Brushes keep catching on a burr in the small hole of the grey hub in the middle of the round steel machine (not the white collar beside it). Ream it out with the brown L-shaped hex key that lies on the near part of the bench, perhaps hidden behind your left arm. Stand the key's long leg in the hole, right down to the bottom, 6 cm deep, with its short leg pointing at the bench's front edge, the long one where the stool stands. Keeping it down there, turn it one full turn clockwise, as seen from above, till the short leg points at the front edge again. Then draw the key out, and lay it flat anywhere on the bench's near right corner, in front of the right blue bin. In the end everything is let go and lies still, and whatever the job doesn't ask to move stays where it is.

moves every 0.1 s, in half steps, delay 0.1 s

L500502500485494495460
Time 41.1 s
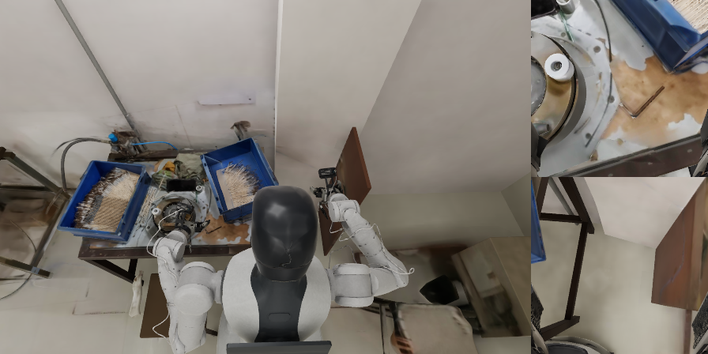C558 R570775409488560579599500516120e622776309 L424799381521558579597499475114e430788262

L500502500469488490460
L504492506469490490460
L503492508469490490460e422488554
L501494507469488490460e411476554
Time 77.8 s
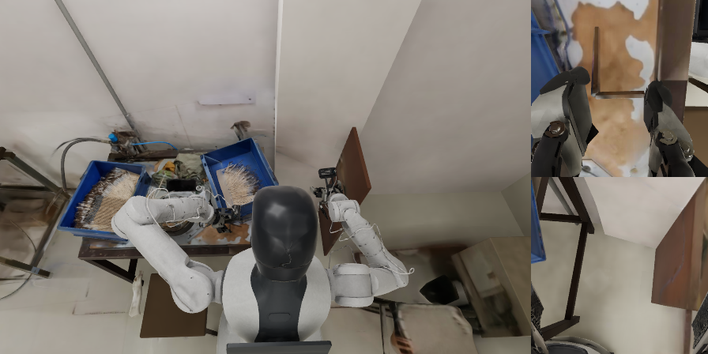C558 R570775409488560579599500516120e622776309 L465820375550587502504500400037e402700338

L529526498
L528528502
L524526500
L520522500
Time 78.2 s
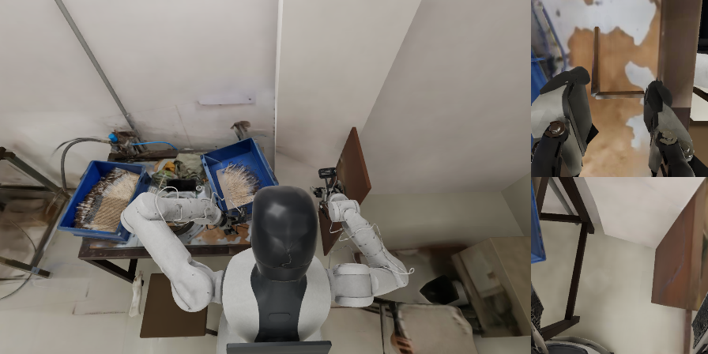C558 R570775409488560579599500516120e622776309 L471825375550586501503500400037e406704343

L517518501
L513514501
L510510502
L508510502
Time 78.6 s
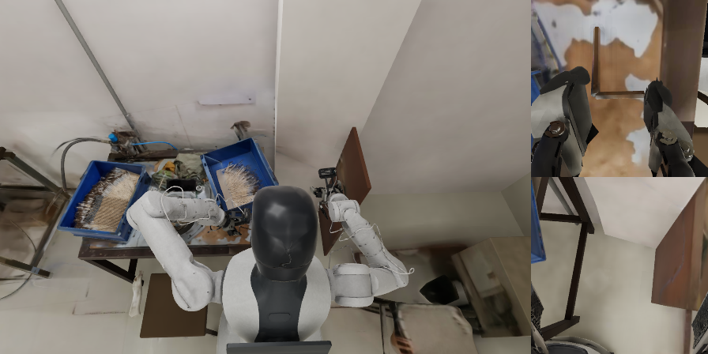C558 R570775409488560579599500516120e622776309 L473828375550586501503499400037e408706346

L508508502
L508508502
L508508502
L506506501e497512501
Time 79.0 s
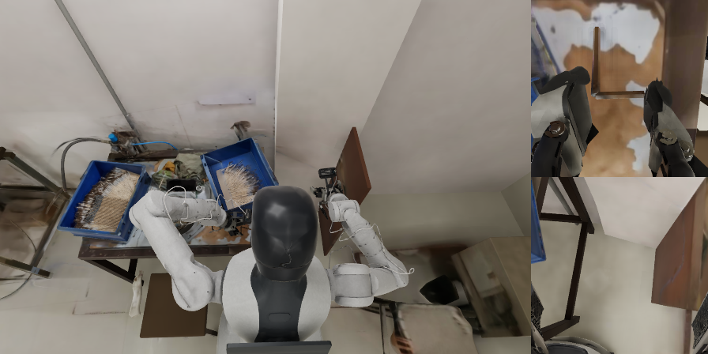C558 R570775409488560579599500516120e622776309 L475830375550586501503500400037e409708347

L504504502e494508499
hold
hold
hold
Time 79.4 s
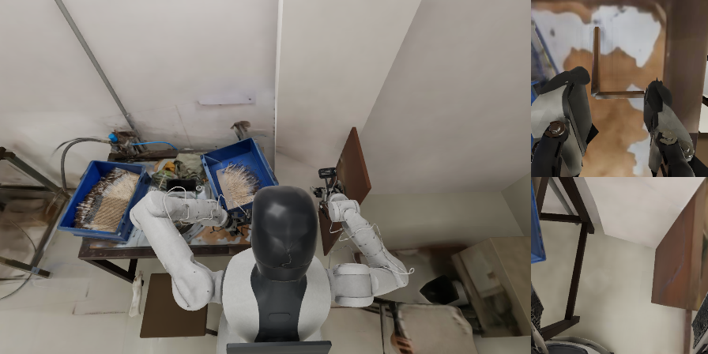C558 R570775409488560579599500516120e622776309 L475830375550586501503500400037e409710347

hold
L494512499
L490524498
L486528498499500502500
L481528498500500504500
L479530497499500506500
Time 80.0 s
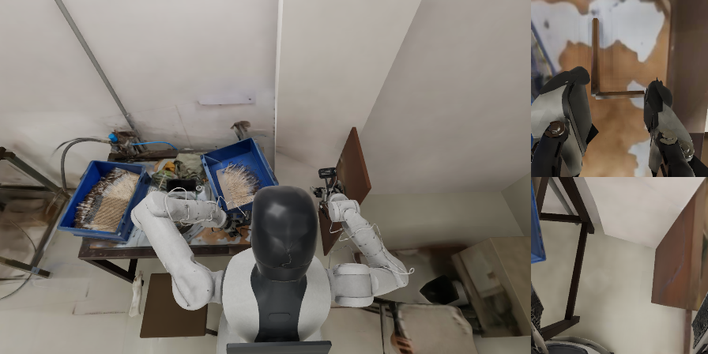C558 R570775409488560579599500516120e622776309 L473835375549587502503500400037e409712348

L482530496499500506500
L490518498
L493518497
L492520498500500504500
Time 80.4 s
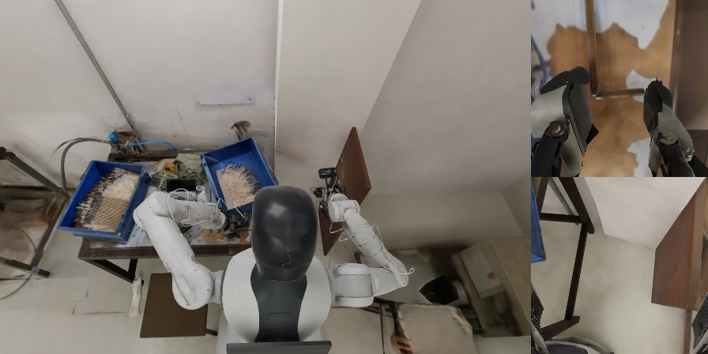C558 R570775409488560579599500516120e622776309 L470840375546589501503500400037e410714349

L492520498
L496512498e496512498
L496510498e495512497
L498510499499500502500
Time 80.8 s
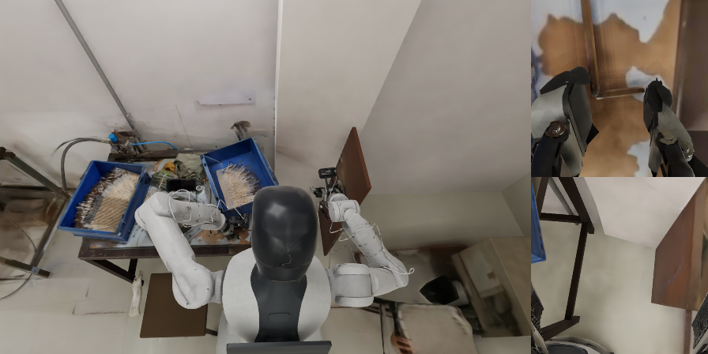C558 R570775409488560579599500516120e622776309 L469842375545589501503500400037e410716349

L498512499
L498512499501500503500
L498512499
L498510499
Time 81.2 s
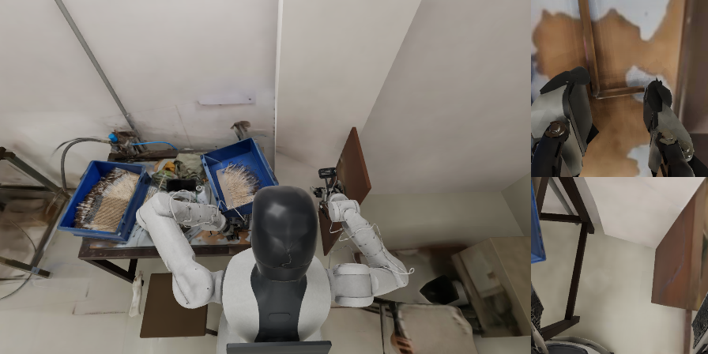C558 R570775409488560579599500516120e622776309 L469844375544590501503500400037e410717350

L498506499
hold
hold
hold
L500500500499500502514
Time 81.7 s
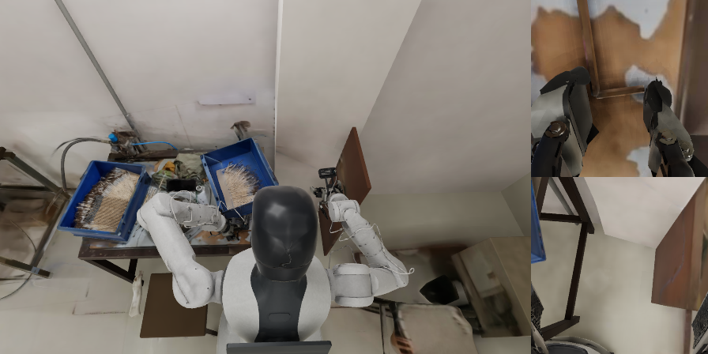C558 R570775409488560579599500516120e622776309 L469845375544590502503500400037e411718350

L500500500499500502513
L500500500500500500509
hold
hold
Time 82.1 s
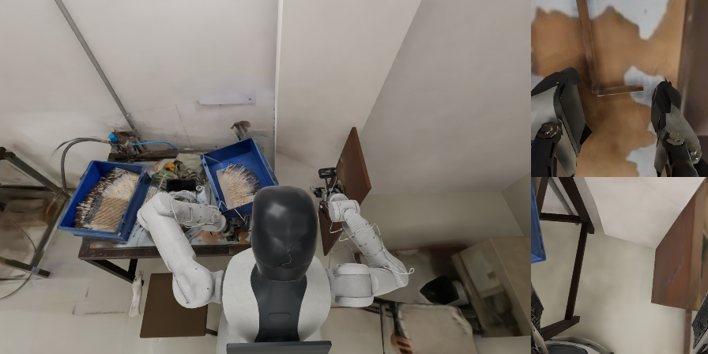C558 R570775409488560579599500516120e622776309 L469845374543590501503500400049e411717350

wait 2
L502484501
L504466502
L514440504
L522422504
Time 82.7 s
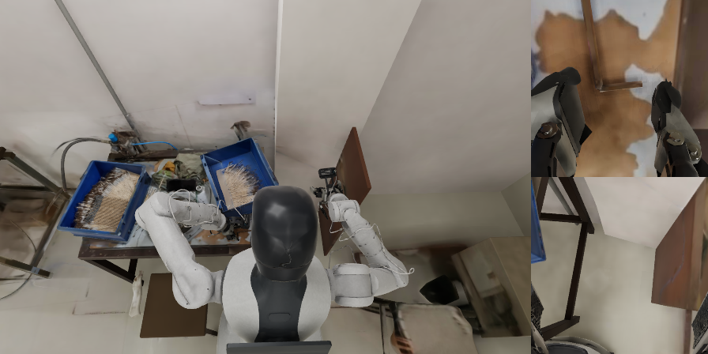C558 R570775409488560579599500516120e622776309 L469839374543590501504499400049e409713348

L531408505
L535402505e477454469
L522440506e481478478
L512478503
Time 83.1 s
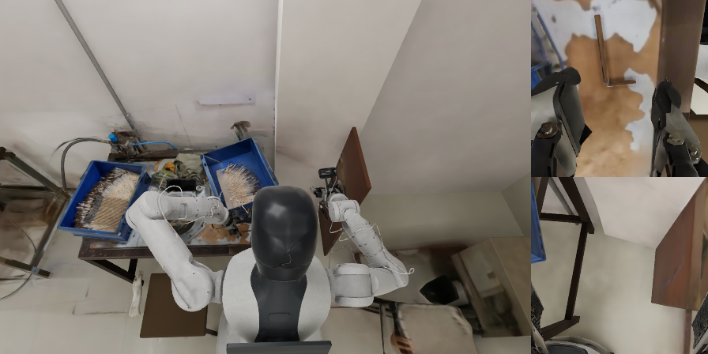C558 R570775409488560579599500516120e622776309 L475823376543590502503500400049e407705344

hold
hold
hold
hold
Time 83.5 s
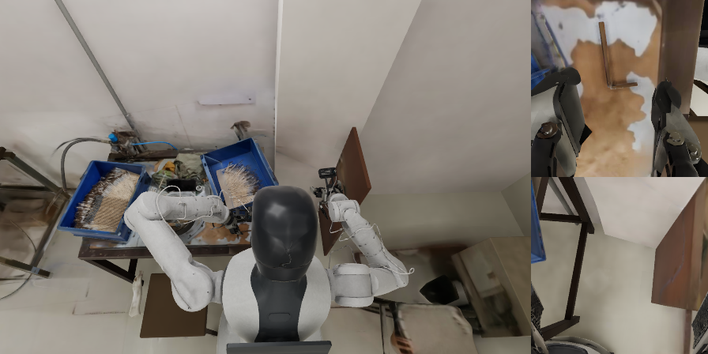C558 R570775409488560579599500516120e622776309 L475823375543590501503500400049e406704344

hold
hold
hold
hold
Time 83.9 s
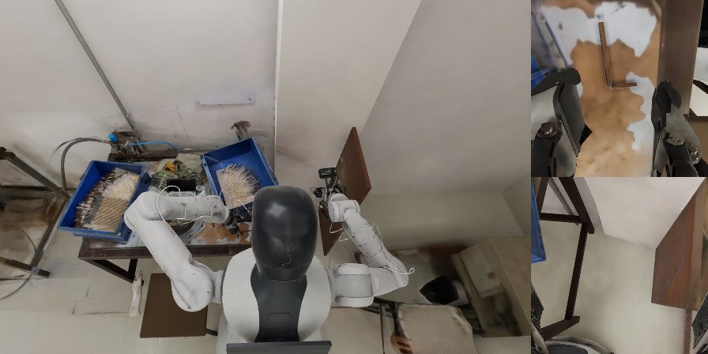C558 R570775409488560579599500516120e622776309 L475822375543590501503500400049e406704344

hold
hold
hold
hold
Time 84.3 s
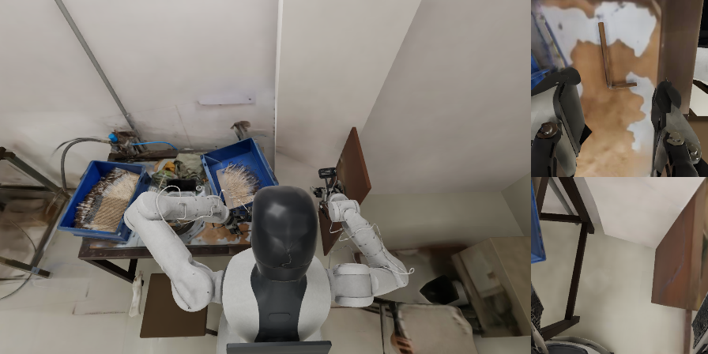C558 R570775409488560579599500516120e622776309 L475822375543590501503500400049e406704344

hold
hold
hold
hold
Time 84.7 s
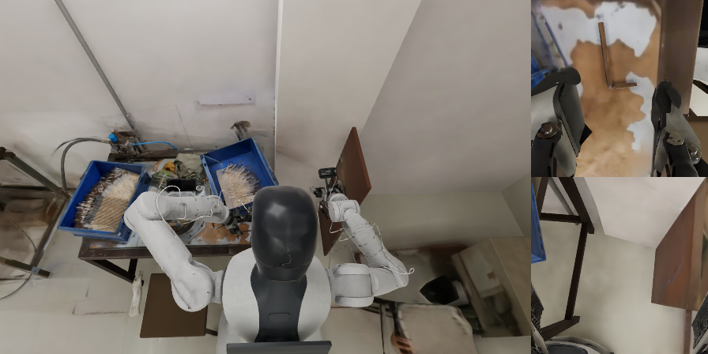C558 R570775409488560579599500516120e622776309 L475822375543590501503500400049e406704344

done
